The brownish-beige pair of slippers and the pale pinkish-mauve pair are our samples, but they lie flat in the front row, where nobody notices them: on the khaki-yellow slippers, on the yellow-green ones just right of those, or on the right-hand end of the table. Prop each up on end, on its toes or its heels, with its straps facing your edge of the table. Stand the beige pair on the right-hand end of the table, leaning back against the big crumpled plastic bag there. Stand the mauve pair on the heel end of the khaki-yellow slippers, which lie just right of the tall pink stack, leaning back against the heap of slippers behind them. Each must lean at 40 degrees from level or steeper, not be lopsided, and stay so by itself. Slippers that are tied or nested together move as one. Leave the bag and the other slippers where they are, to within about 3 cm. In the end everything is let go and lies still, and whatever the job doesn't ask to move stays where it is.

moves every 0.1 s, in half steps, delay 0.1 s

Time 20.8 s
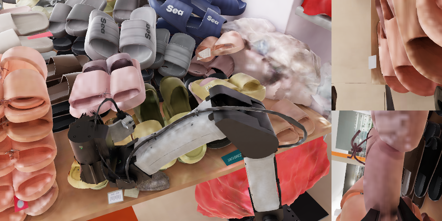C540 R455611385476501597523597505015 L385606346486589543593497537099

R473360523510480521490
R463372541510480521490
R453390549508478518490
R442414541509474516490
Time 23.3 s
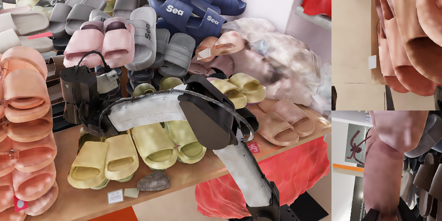C540 R445601419485494599515598508015 L385606346486589543593497537099

R452500476504470503490
R454498476504472503490
R459496481504474501490
R465492482504478501490
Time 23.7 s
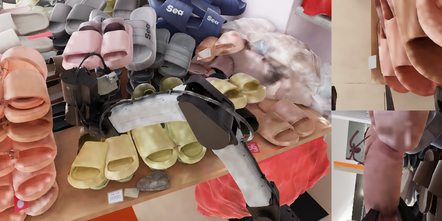C540 R443602419481494598515599509015 L385606346486589543593497537099

R473488484502484502490
R486480487501490504490
R486478487503490505490
R488478487503492505490
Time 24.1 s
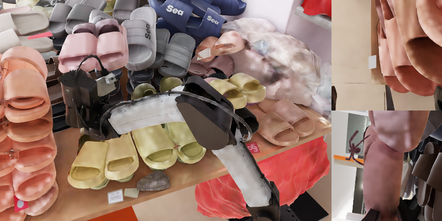C540 R441604419477494597515598510015 L385606346486589543593497537099

R488480487502492502490
R499482494
R517480508501508504490
R527478518501514506490
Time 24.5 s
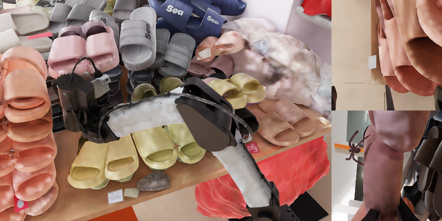C540 R436604415467494594515598511015 L385606346486589543593497537099

R529478518501514506490
R524480513501512504490
R520480510501510504490
R516480510501506504490
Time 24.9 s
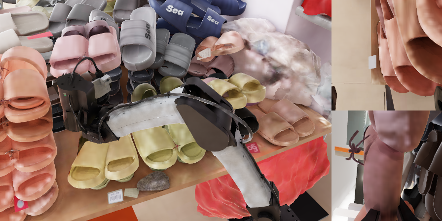C540 R437604415470494595515598511015 L385606346486589543593497537099

R511482506
R505482503
R502482500
R500482498
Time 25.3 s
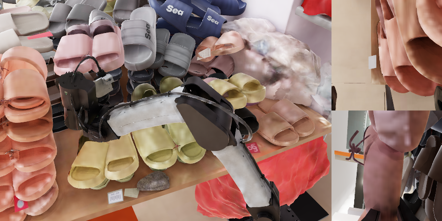C540 R439604417473494596514598510015 L385606346486589543593497537099

R501484496
R500488498
R500490498
R498496498
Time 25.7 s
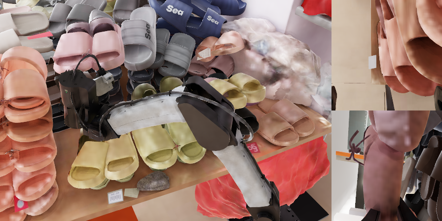C540 R439602417473493596513599511015 L385606346486589543593497537099

hold
R496502499
R496502499
R496502499
hold
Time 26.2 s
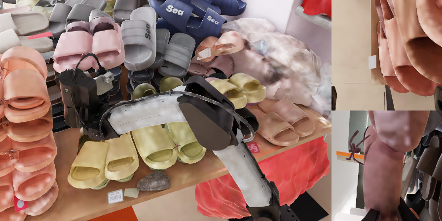C540 R439601417473493596513599511015 L385606346486589543593497537099

hold
hold
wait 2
R500532500500502500505
R502562500
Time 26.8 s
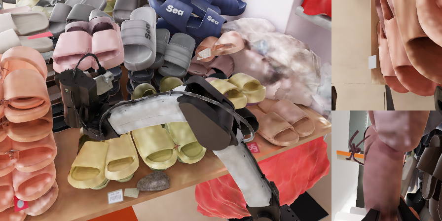C540 R439601416472492596512599511015 L385606346486589543593497537099

R502596502495502493500
R497640504490502481500
R494656507486502479500
R494658511485502483500
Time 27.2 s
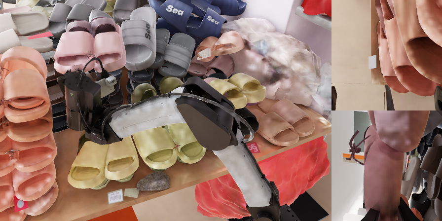C540 R440603416473490596507599513015 L385606346486589543593497537099

R493662513481502482500
R495652513482502480500
R495648513482502478500
R494660517480502477500
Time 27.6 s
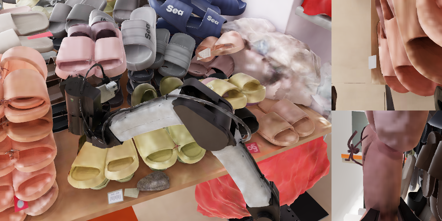C540 R440607416472491596505599511015 L385606346486589543593497537099

R495656515481502475500
R497648514482502478500
R499656516480502477500
R501652516480504477500
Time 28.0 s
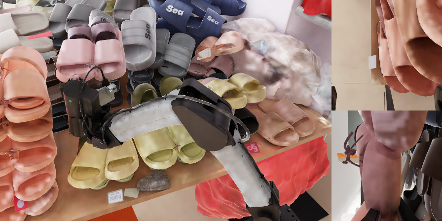C540 R439610417471494596506599508015 L385606346486589543593497537099

R501648516482504478500
R503642515484504478500
R502658519479504475500
R502658519479504475500
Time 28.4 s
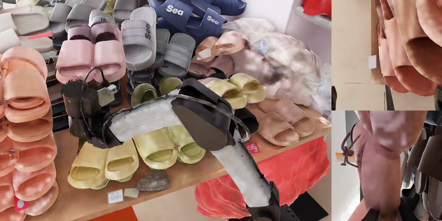C540 R439611417470496595506600506015 L385606346486589543593497537099

R503652517482504478500
R505644515484506480500
R505644515484506478500
R505642515485506476500
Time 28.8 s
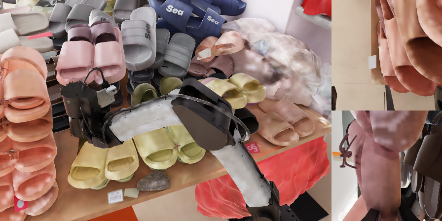C540 R438613417470498595507600504015 L385606346486589543593497537099

R505644515485506476500
R505652517479504475500
R505648517476504477500
R500614508481502484505
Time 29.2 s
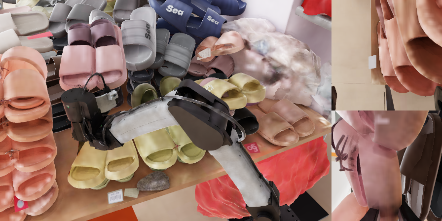C540 R439622420471505596513599499017 L385606346486589543593497537099

R494586499481498492500
R493576494481496492500
R491564496483496494500
R488544498488496498500
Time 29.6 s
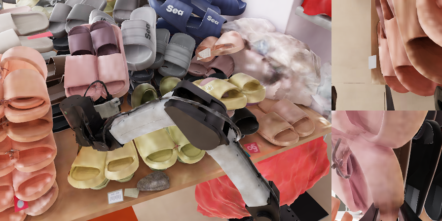C540 R440633421473516595520597489017 L385606346486589543593497537099

R488536499488496499500
R489534502488496498500
R487528503488498499500
R485518503489498502500
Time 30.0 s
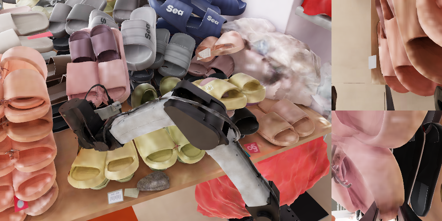C540 R441639420472524593523596482017 L385606346486589543593497537099

R485508503493498505500
R487508501
R489508502
R489508502
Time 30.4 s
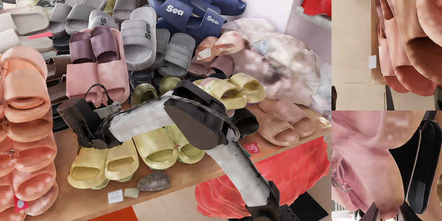C540 R440640420472527592522595479017 L385606346486589543593497537099

R491508502
R491508504
R491508502
R493506503
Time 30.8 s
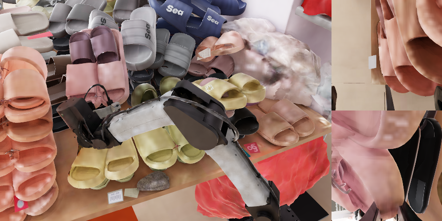C540 R440640421472527592521595479017 L385606346486589543593497537099

R496504501
hold
hold
hold
